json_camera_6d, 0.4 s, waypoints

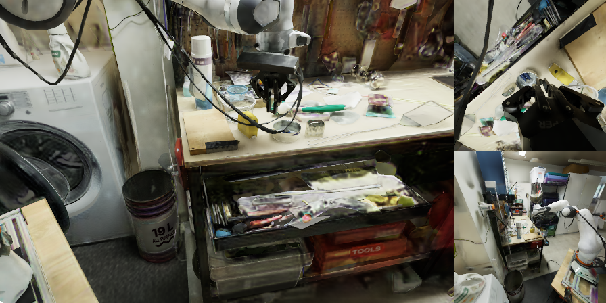R 131 -126 780, 7 81 59, -88 -23 42, 17. Camera 416, -1 -84 -54
{"arm": {"position": [0.131, -0.126, 0.780], "rotation": [-0.473, 0.545, -0.692, -0.878, -0.227, 0.422], "gripper": 0.017}}

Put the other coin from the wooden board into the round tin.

{"arm": {"position": [0.179, -0.100, 0.800], "rotation": [-0.361, 0.562, -0.744, -0.929, -0.149, 0.339], "gripper": 0.000}}
